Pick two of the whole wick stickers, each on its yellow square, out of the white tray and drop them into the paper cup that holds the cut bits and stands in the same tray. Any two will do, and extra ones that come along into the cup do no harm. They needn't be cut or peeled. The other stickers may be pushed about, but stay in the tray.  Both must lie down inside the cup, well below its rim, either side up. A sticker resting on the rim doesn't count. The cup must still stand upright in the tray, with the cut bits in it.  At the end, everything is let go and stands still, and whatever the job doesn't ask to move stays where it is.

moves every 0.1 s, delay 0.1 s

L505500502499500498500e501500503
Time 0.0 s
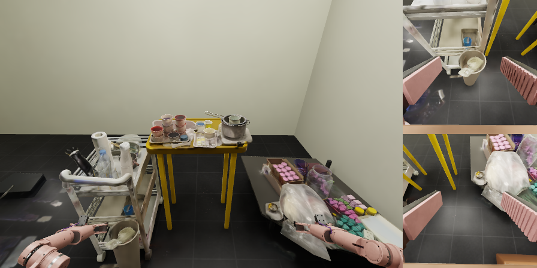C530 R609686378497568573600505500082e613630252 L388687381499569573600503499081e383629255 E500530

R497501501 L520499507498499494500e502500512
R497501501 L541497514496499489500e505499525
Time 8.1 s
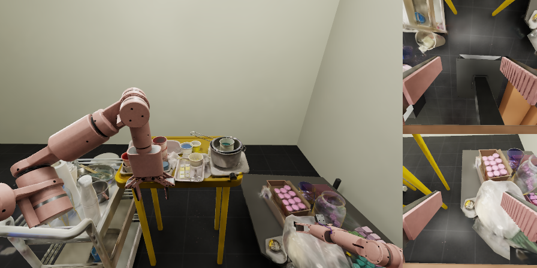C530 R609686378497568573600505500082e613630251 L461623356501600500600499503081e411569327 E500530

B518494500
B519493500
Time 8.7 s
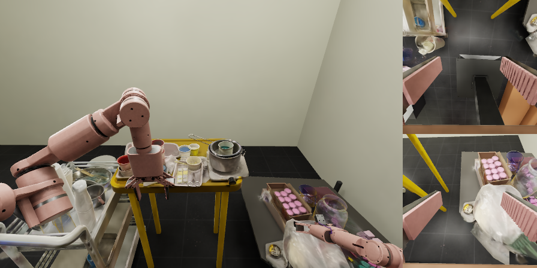C530 R609686378497568573600505500082e613630251 L461623356501600500600499503081e411569327 E500530

B519493500
B519493500
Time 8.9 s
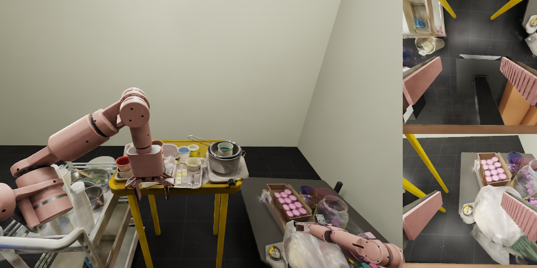C530 R609686378497568573600505500082e613630251 L461623356501600500600499503081e411569327 E500530

B519494500
B518494500
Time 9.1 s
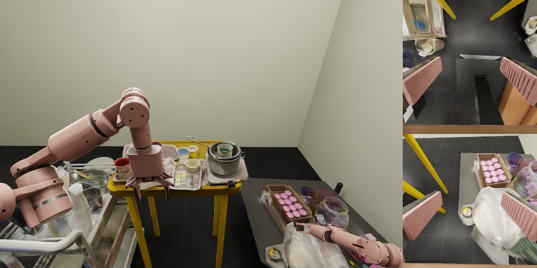C530 R609686378497568573600505500082e613630251 L461623356501600500600499503081e411569327 E500530

B518494500
B518493500
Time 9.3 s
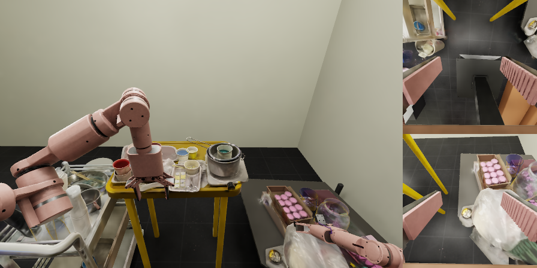C530 R609686378497568573600505500082e613630251 L461623356501600500600499503081e411569327 E500530

B518493500
B519493500
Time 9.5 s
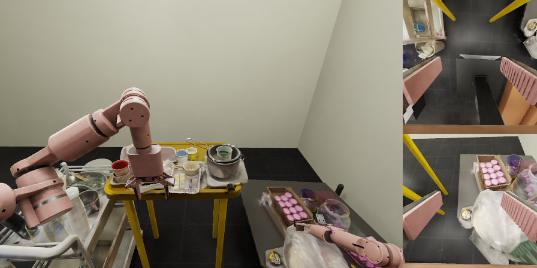C530 R609686378497568573600505500082e613630251 L461623356501600500600499503081e411569327 E500530

B519493500
B519493500
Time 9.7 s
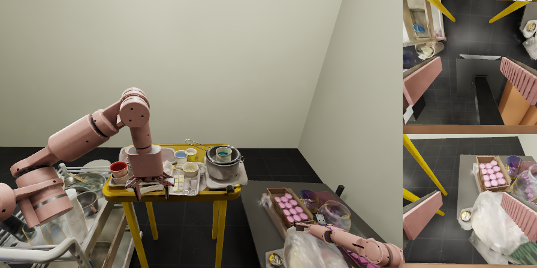C530 R609686378497568573600505500082e613630251 L461623356501600500600499503081e411569327 E500530

B519493500
B519494500
